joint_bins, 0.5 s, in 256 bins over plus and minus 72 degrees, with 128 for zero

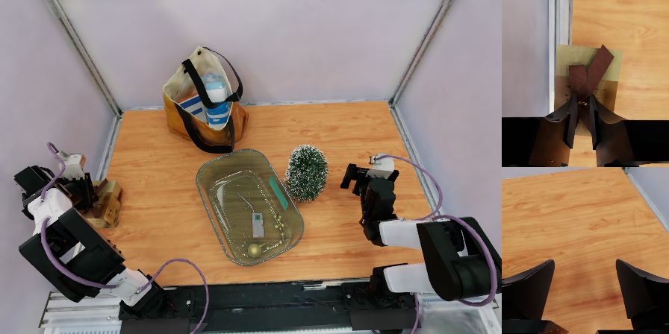R joints 6 78 12 52 17 5, 346 -324 84, 95 -21 -23, -22 -98 -1, 88. L joints 46 87 57 -25 28 35, 294 522 99, 68 4 -73, 5 -100 0, 17. Camera -129 38 872, 55 0 -83, -4 -100 -2

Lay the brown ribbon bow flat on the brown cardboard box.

128 128 128 128 128 128 255 128 128 129 127 128 128 97
